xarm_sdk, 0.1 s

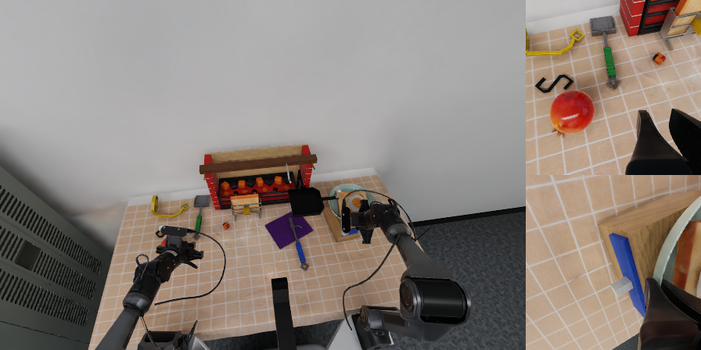R 296 -340 136, 39 -3 -92, 91 -15 39, 3. L 273 249 155, 66 -16 -74, -24 -97 -1, 23. Camera -121 14 939, 65 -4 -76, -10 -99 -3
right.set_servo_cartesian([296.2, -339.8, 135.9, 156.8, -1.9, 81.4])
right.set_gripper_position(25)
left.set_servo_cartesian([272.8, 249.0, 154.9, -179.3, -42.3, -14.4])
left.set_gripper_position(201)

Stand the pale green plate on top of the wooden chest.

right.set_servo_cartesian([291.6, -338.8, 130.3, 158.0, -1.6, 81.6])
right.set_gripper_position(0)
left.set_servo_cartesian([272.7, 248.9, 154.8, -179.3, -42.3, -14.4])
left.set_gripper_position(210)
